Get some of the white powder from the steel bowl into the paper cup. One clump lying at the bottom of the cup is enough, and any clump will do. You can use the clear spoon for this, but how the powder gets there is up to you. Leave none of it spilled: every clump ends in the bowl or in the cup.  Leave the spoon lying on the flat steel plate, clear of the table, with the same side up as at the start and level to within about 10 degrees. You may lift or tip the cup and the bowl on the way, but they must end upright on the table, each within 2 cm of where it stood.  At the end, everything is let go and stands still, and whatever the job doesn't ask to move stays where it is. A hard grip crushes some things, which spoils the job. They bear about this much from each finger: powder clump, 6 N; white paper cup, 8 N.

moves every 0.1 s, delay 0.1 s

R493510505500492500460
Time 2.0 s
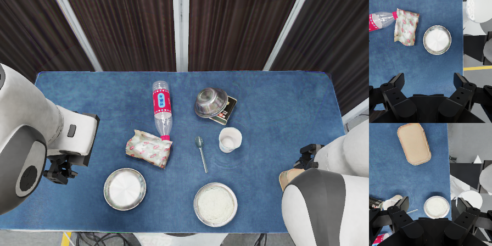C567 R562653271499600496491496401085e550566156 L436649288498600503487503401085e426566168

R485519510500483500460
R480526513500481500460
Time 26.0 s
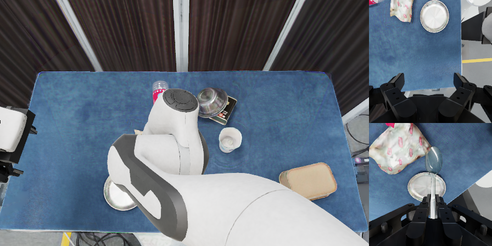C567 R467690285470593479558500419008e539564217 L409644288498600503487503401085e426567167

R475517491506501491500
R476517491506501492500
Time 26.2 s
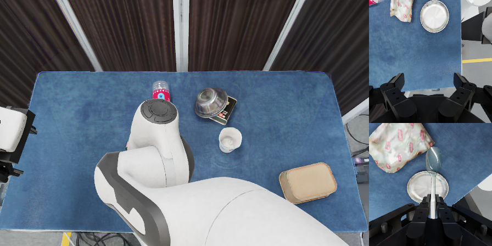C567 R461693283475595483558500419008e536565219 L409644288498600503487503401085e426567167

R478520493506500492500
R479521494506500492500
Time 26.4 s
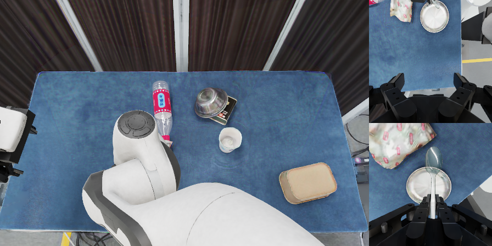C567 R455698280482598488558500419008e532567221 L409644288498600503487503401085e426567167

R487512497503500495500
R490510499503500496500
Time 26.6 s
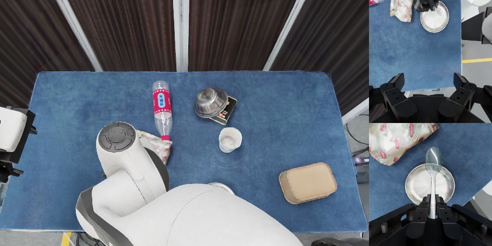C567 R452701279486598490558500419008e530568223 L409644288498600503487503401085e426567167

R492512500504501495500
R487516495504500494500
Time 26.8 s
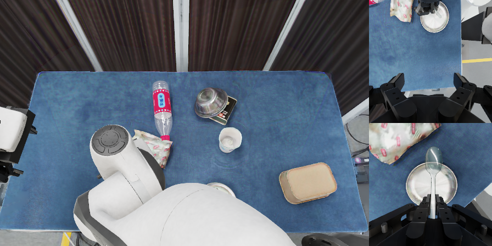C567 R450703279488599492558500418008e528569224 L409644288498600503487503401085e426567167

R490510496502500497500
R498506502502501498500
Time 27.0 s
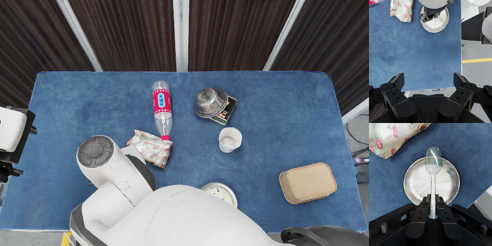C567 R447706277492599494558500419008e525571225 L409644288498600503487503401085e426567167

R499506502502500498500
R495509498502500497500
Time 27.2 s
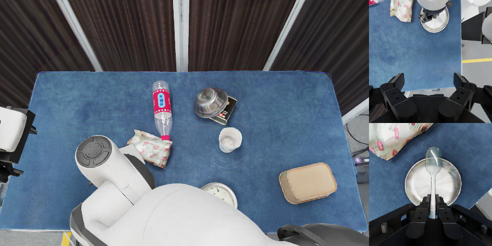C567 R447707278493600495558500418008e524572225 L409644288498600503487503401085e426567167

R495508499
R498506502502500498500
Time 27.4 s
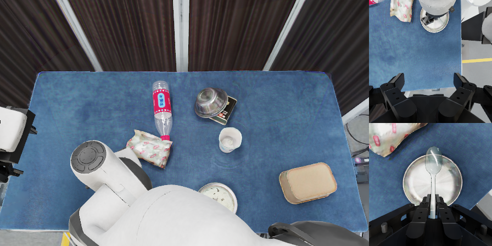C567 R446709276494600496558500418008e522573226 L409644288498600503487503401085e426567167

R498506500
R496507499502500498500
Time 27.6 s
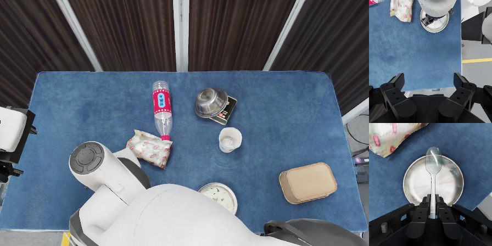C567 R445710277495600497558500418008e521573226 L409644288498600503487503401085e426567167

R497506500
R499503502
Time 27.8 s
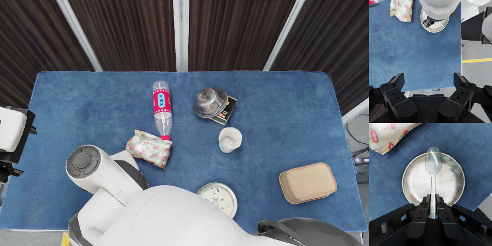C567 R444712276497600498558500418008e520574227 L409644288498600503487503401085e426567167

hold
hold
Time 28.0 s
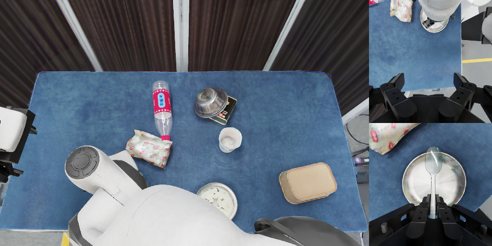C567 R444712276497600498558500418008e520574227 L409644288498600503487503401085e426567167

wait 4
R500505499501500499500
R500508498
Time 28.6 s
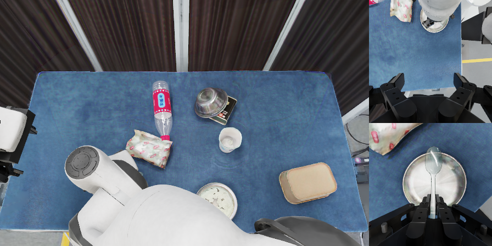C567 R444712276497600498558500418008e519575227 L409644288498600503487503401085e426567167

R500510498
R500509499
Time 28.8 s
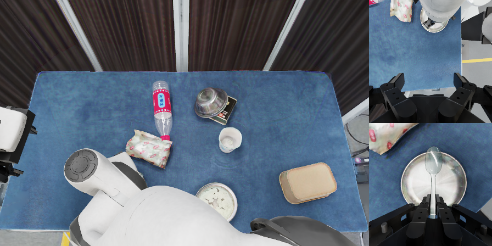C567 R444714276498600499558500418008e519575227 L409644288498600503487503401085e426567167

R501505500
R500505499
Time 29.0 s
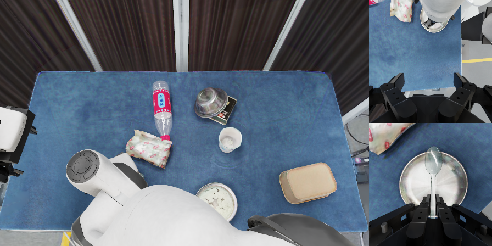C567 R444716276498600499558500418008e518576228 L409644288498600503487503401085e426567167

R500506500
R500505501
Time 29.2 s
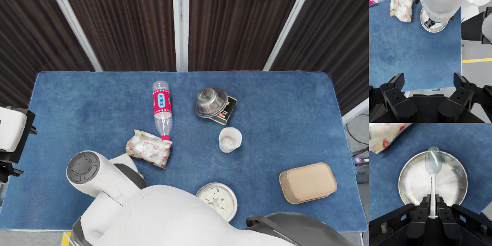C567 R444717276498600499558500418008e518576228 L409644288498600503487503401085e426567167

R499504501
R499502500
